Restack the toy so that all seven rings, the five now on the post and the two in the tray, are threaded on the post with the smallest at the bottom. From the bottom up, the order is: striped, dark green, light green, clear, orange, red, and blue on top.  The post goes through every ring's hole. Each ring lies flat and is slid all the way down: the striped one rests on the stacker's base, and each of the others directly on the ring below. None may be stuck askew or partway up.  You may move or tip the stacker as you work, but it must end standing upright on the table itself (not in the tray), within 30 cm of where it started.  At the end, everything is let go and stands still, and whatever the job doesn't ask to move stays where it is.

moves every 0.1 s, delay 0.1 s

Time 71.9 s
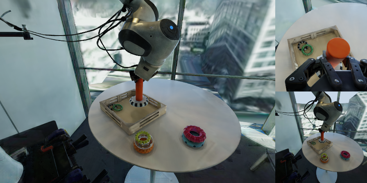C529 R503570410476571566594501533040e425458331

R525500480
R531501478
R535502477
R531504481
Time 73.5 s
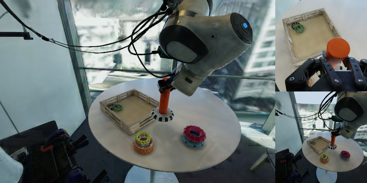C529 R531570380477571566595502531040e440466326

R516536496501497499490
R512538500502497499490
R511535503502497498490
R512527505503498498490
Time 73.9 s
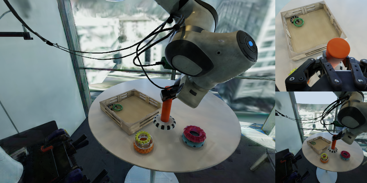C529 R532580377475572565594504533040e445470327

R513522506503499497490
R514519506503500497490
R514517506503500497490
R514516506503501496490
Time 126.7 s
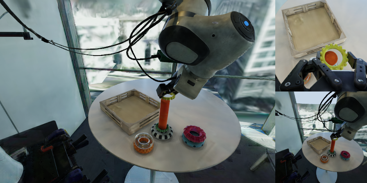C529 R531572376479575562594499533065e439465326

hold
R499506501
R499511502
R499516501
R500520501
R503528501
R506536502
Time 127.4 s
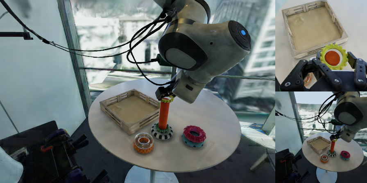C529 R530576376477575562594501533065e441467327

R507544501
R506550501
R506539501
R506539501
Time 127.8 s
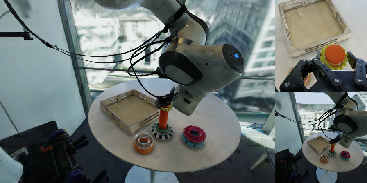C529 R530588376477575562594502533065e445471329

R506539500
R506531500
R505532499
R506529499
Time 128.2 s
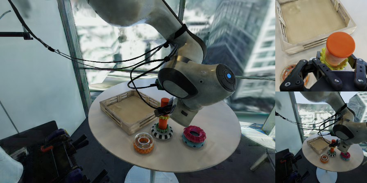C529 R530599377476575562594502533065e450477331

R506527500
R506523500
R504520499
R502516498
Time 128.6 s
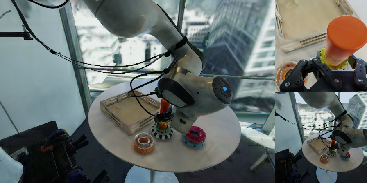C529 R530607377476575562594502533065e453481332

R501513497
R500511497
R500509497
R500509497
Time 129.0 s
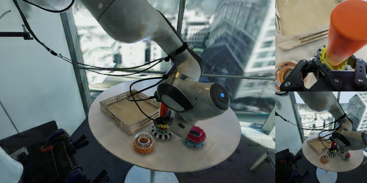C529 R530610376476575562594502533065e454483332

R500510498
R501509498
R501507498500500498516
R501504498500500498516
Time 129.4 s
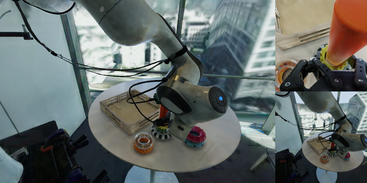C529 R529613376476575562594502533065e454483333

R502502498500500498516
R502502498500500498509
R502502498
R502502498
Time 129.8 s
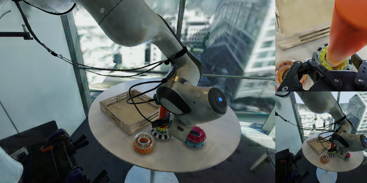C529 R529613376476575562594502533081e455484333

R502502498
R502502498
R501501498
hold
hold
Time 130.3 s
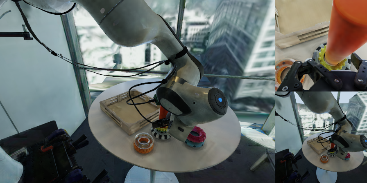C529 R530613376478575562594501533080e455484332

hold
hold
hold
R498500499
R498500499
R498500499
R498500499
R498500499
R498500499
R498500499
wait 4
R504491487
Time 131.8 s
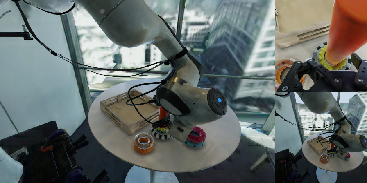C529 R530613376478575562594500533080e455483332

R509483474
R511475459497500499500
R510469450495500498500
R487472444490499497500
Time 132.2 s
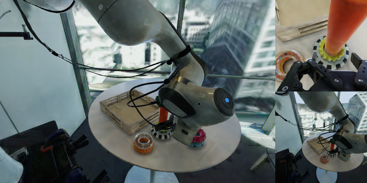C529 R534610366480578559594499533080e453481329

R463478442485499496500
R441490448481499495500
R428498455479500493500
R430506472482500493507
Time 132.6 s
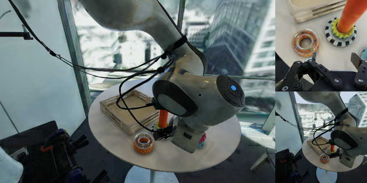C529 R524608348484588545594500534080e446472328

R437510483485500494507
R458505491490500497505
R476500494494500498500
R492495495497501499500
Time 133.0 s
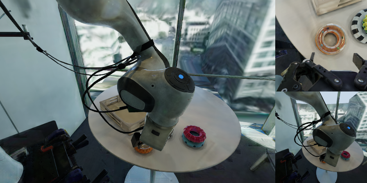C529 R509612345487594533593500535087e437464330

R500492495
R502492496
R502493497
R501494498
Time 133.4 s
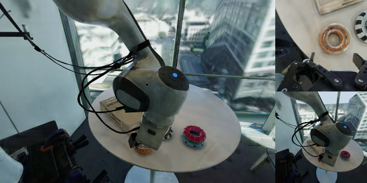C529 R508612345488594532594500535087e436463330

R501494499
R501495500
R500496501
R499497501
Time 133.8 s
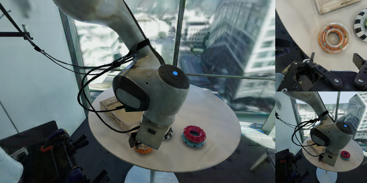C529 R509611344489594532594500535087e435463330

R499498500
hold
hold
R500498500
R501498500
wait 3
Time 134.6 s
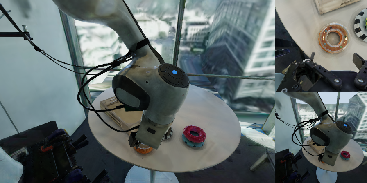C529 R509611344489594532594500534087e435463330

hold
R500509505
R500518508
R501521509
R502526511
R504526511
R506525511
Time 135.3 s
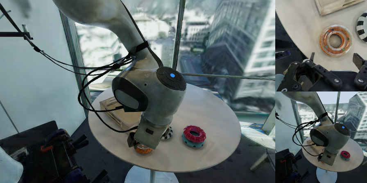C529 R507614346487594531594501534087e436464331

R508522510
R510519509
R510516509
R509514511
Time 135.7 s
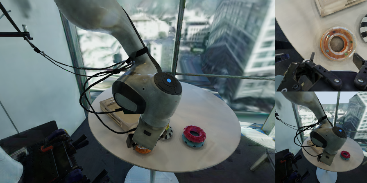C529 R506617348487594531594502533087e438466333

R508513512
R507512512
R508511509
R507511507
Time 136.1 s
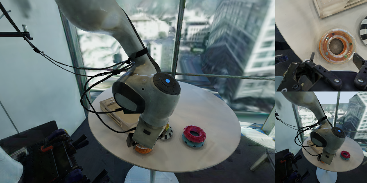C529 R506618350487594531594502533087e438467334

R507511506
R508511506
R508511506
R508511505
R508511505
R508511505
R508511505
R508511505
R507510504
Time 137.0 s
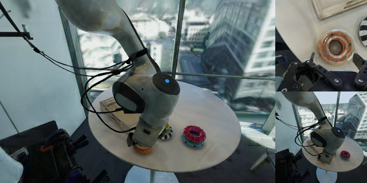C529 R507619351488594531594501533087e439467334

R505508503
R503505501
R502502500
R502498498
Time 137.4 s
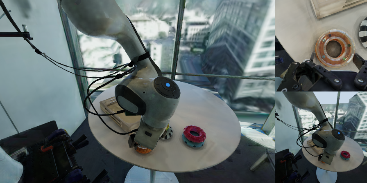C529 R507622352488594531594501534087e440469336

R501496498
R500495499
R500495499
R499496499
